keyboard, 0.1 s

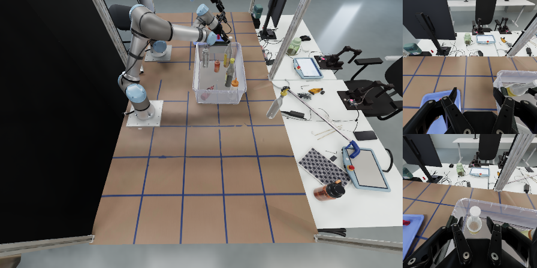R 203 747 1291, 69 71 13, 18 0 -98, 64. L 182 660 1538, 64 76 1, 1 0 -100, 88. Camera 995, -1 87 49, 100 1 0

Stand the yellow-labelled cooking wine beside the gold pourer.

R> d3 f3
